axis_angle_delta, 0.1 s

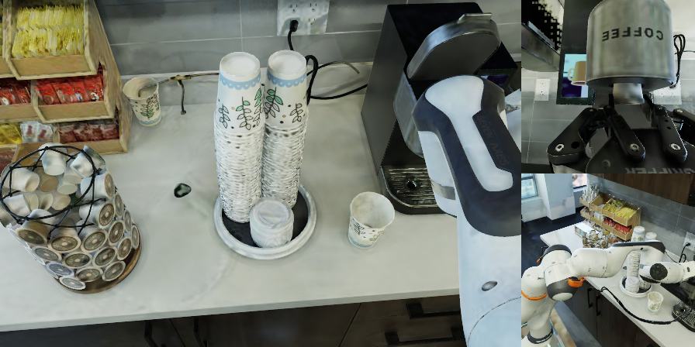R 736 -331 321, 89 3 -46, -4 100 -1, 44. Camera 147 -7 850, 60 3 -80, 4 -100 -1

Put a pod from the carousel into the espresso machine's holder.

position: 0.2 -0.1 -0.8; rotation: 0.75 -0.66 0.00 0.8; gripper: 0.3
